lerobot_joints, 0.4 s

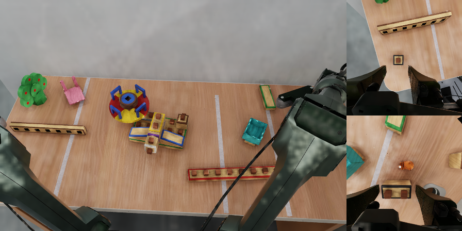R joints -34 117 -82 -2 59 -57, 328 -368 27, 0 0 -100, 42 -91 0, 85. L joints 64 105 -70 -17 59 87, 192 448 71, 26 -6 -96, -23 -97 0, 53. Camera -112 -31 712, 58 3 -81, 6 -100 0
{"right_j1.pos": -34.2, "right_j2.pos": 116.8, "right_j3.pos": -81.7, "right_j4.pos": -1.6, "right_j5.pos": 59.3, "right_j6.pos": -57.4, "right_grip.pos": 85, "left_j1.pos": 64.4, "left_j2.pos": 104.5, "left_j3.pos": -70.3, "left_j4.pos": -16.9, "left_j5.pos": 59.1, "left_j6.pos": 87.0, "left_grip.pos": 53}

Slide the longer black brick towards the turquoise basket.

{"right_j1.pos": -34.3, "right_j2.pos": 116.9, "right_j3.pos": -79.9, "right_j4.pos": -2.0, "right_j5.pos": 57.2, "right_j6.pos": -57.1, "right_grip.pos": 44, "left_j1.pos": 64.4, "left_j2.pos": 104.5, "left_j3.pos": -70.3, "left_j4.pos": -16.9, "left_j5.pos": 59.1, "left_j6.pos": 87.0, "left_grip.pos": 53}
